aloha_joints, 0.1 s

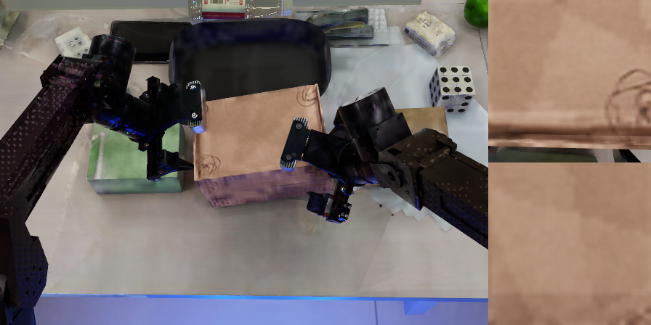R joints 22 92 60 -26 -7 -44, 358 -131 95, 42 33 -85, 87 -42 27, 88. L joints -16 125 106 -57 34 73, 425 73 102, 1 -59 -81, -100 5 -5, 77. Camera 1 0 851, 45 -1 -89, -11 -99 -4
[-0.280, 2.180, 1.850, -1.000, 0.586, 1.280, 0.87, 0.380, 1.602, 1.051, -0.456, -0.128, -0.763, 1.00]

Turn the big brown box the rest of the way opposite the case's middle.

[-0.293, 2.268, 1.947, -1.030, 0.746, 1.347, 0.87, 0.408, 1.648, 1.055, -0.335, -0.247, -0.755, 1.00]
